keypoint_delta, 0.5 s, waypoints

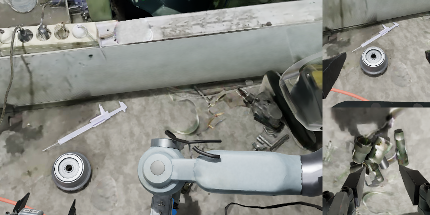R 20 1096 227, 5 98 16, -99 3 12, 48. L -237 953 155, 12 56 82, 99 -1 -14, 101. Camera 1201, 0 93 36, 100 0 0

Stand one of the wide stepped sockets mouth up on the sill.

R485528471511495511510489545 L473498497503503495505499503
